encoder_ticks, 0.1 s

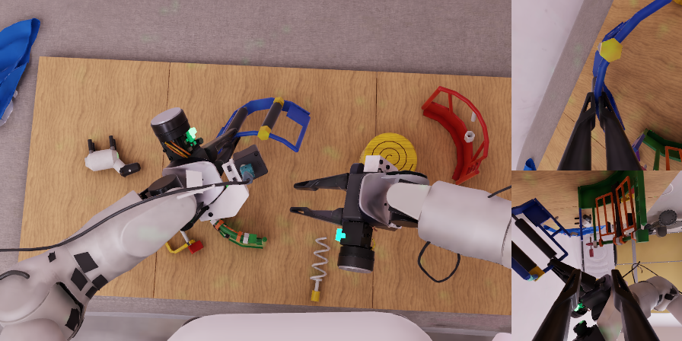R joints -83 -45 110 -9 -108 -13 -4, 262 -36 163, 14 80 -58, -98 21 6, 27. L joints -51 35 -63 -4 -24 -7 40, 342 48 161, 62 -45 -64, -78 -38 -50, 6. Camera 141 26 1058, 18 0 -98, -3 -100 0
1102,1534,3300,1940,814,1904,1998,27,1466,2449,1329,2005,1776,1973,2506,6

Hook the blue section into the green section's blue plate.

1102,1534,3300,1940,814,1904,1998,28,1469,2454,1329,2003,1775,1973,2503,0
